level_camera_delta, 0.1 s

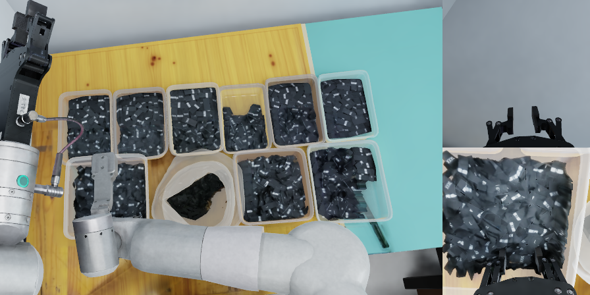R -202 976 136, -5 96 27, 99 0 17, 41. L -201 432 268, 4 -3 100, 69 -72 -5, 27. Camera 1020, 0 96 29, 100 0 0

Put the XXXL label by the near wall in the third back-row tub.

R500501500500500500501 L500500500500500500501
